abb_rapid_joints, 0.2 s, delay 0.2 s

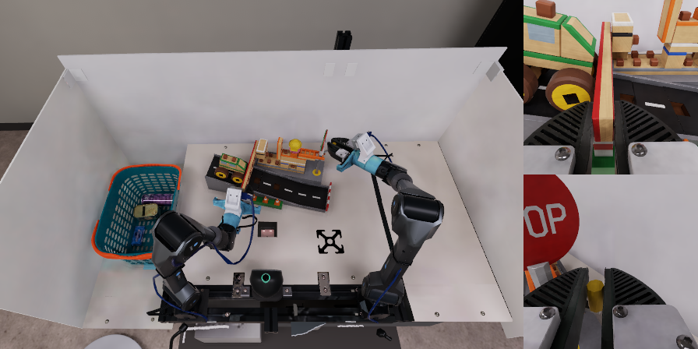R joints -15 108 -63 -76 -59 47, 491 -200 177, 70 69 -19, 70 -71 2, 14. L joints -41 99 -21 -30 -60 9, 363 119 89, 94 -22 -26, -23 -97 0, 16. Camera -196 35 1006, 56 2 -83, 0 -100 -2
T_ROB_R: MoveAbsJ [-15.0,108.3,-62.7,-76.2,-59.3,47.3], vmax, fine, tool0;
T_ROB_R: g_MoveTo 13.8;
T_ROB_L: MoveAbsJ [-40.8,99.1,-21.3,-30.0,-59.9,8.9], vmax, fine, tool0;
T_ROB_L: g_MoveTo 15.9;

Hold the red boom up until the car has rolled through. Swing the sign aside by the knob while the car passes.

T_ROB_R: MoveAbsJ [-14.3,110.7,-66.4,-77.0,-60.3,49.3], vmax, fine, tool0;
T_ROB_R: g_MoveTo 10.0;
T_ROB_L: g_MoveTo 12.9;
